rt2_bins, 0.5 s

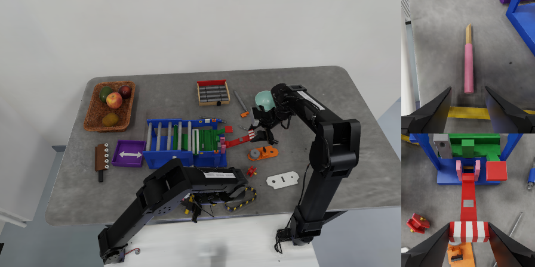R 356 -210 114, 1 49 -87, 100 -5 -2, 48. L 159 66 26, 23 68 -69, 94 -33 -1, 40. Camera -134 23 865, 57 -4 -82, -8 -100 -1

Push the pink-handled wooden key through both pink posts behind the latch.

0 128 128 128 128 128 128 247 131 135 120 128 128 128 136
